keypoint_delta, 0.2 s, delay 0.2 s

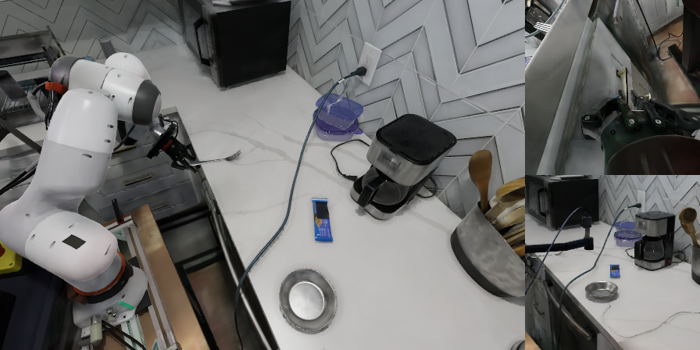R -285 796 715, 72 55 -42, -69 63 -35, 21. Camera 651, 0 76 65, 100 0 0

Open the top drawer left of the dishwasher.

R503500495484519495513492511
